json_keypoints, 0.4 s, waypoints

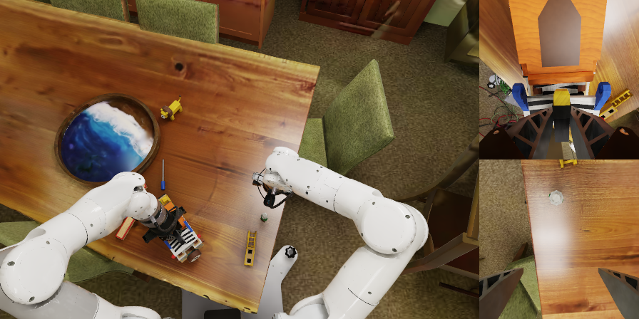R 436 -158 172, 15 0 -99, 37 93 5, 78. L 285 162 192, -16 -23 -96, 59 -80 9, 14. Camera 55 -39 1285, 41 -1 -91, -4 -100 -1
{"right": {"points": [417.5, -158.0, 290.7, 417.8, -203.7, 169.4, 453.6, -112.7, 174.7]}, "left": {"points": [303.4, 189.2, 307.5, 294.7, 148.4, 193.8, 274.7, 175.4, 190.6]}}

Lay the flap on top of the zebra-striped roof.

{"right": {"points": [417.5, -157.9, 290.7, 417.8, -203.3, 169.5, 453.5, -113.1, 174.7]}, "left": {"points": [304.7, 190.8, 301.8, 291.1, 154.8, 187.7, 279.2, 170.8, 185.8]}}
